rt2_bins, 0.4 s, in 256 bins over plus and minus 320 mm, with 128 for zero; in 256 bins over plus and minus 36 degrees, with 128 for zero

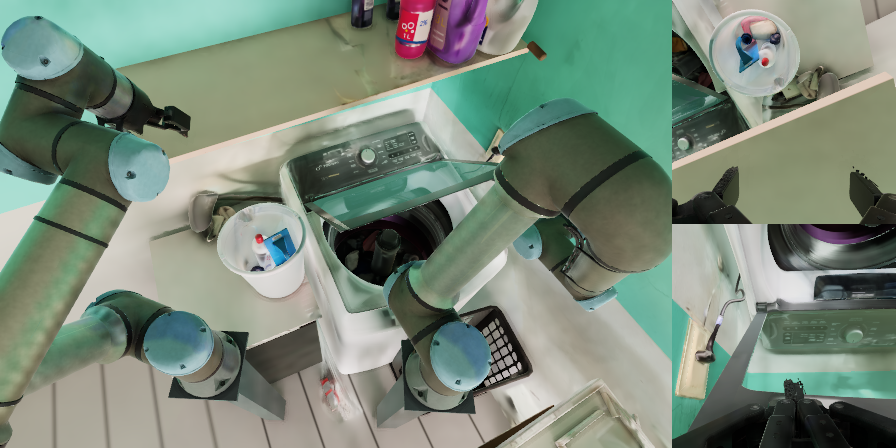R 540 -481 -254, 80 39 -47, -43 90 2, 1. L 369 331 65, 47 0 -88, 1 100 0, 88. Camera -175 -47 603, 53 3 -85, 5 -100 -1

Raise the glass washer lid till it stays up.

0 136 133 133 127 130 128 255 128 128 128 128 128 128 0
